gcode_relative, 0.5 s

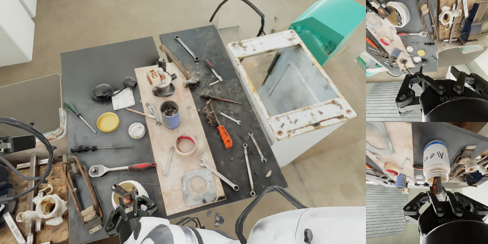R 236 150 180, 74 27 -61, -34 94 0, 32. L 348 358 382, 47 -1 -88, 0 100 0, 88. Camera 117 8 843, 46 -6 -89, -12 -99 0

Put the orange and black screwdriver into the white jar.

T1 G91 G1 X0.0 Y-0.2 Z0.1 A0.0 B0.0 C0.0 S0.0
